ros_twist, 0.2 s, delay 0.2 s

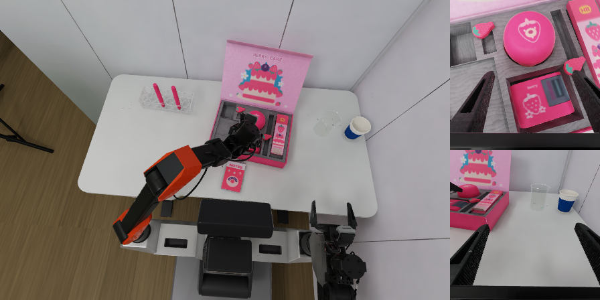R 117 -332 149, 100 0 4, 0 -100 8, 100. L 387 -64 103, 77 -32 -56, -39 -92 -1, 91. Camera -35 13 907, 39 1 -92, 7 -100 2

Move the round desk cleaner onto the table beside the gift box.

right_twist: {linear: {x: 0.000, y: 0.000, z: 0.000}, angular: {x: 0.00, y: 0.00, z: 0.00}}
right_gripper: {position: 0.100}
left_twist: {linear: {x: 0.023, y: -0.007, z: -0.017}, angular: {x: 0.00, y: 0.00, z: 0.00}}
left_gripper: {position: 0.092}
